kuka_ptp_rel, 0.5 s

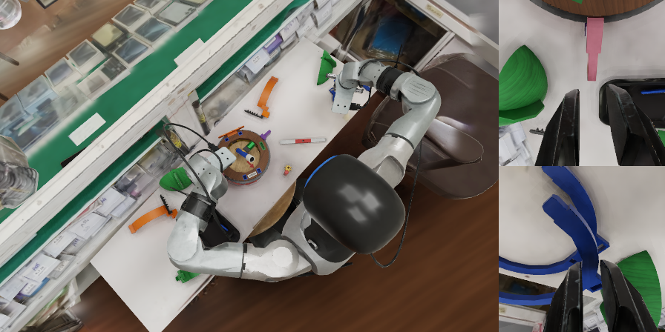R joints -38 -89 57 12 -27 -26 48, 236 -367 50, 15 -23 -96, 81 59 -2, 12. L joints -91 60 -81 -20 -20 69 -70, 271 134 103, 0 -1 -100, -100 -5 0, 17. Camera 82 155 919, 18 -16 -97, -67 -74 0

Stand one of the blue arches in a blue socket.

R: PTP_REL {A1 0.56, A2 -5.94, A3 -2.15, A4 -8.03, A5 3.75, A6 -3.73, A7 -5.59}
R: GRIP(0.0)
L: PTP_REL {A1 2.63, A2 4.80, A3 10.76, A4 0.79, A5 -7.28, A6 -5.15, A7 -0.73}
L: GRIP(30.2)
